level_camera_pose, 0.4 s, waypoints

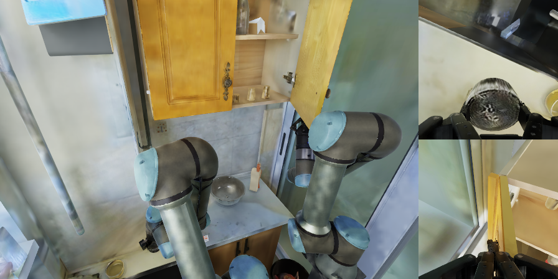R 426 330 841, 11 -72 68, -99 0 17, 0. L -272 926 623, -22 95 23, -73 0 -69, 65. Camera 1055, 0 49 87, 100 0 0
R607583460511428568401500517000 L432731406478595523427500431065

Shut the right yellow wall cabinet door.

R600583460511429569401500515000 L426731402477595523429500430024
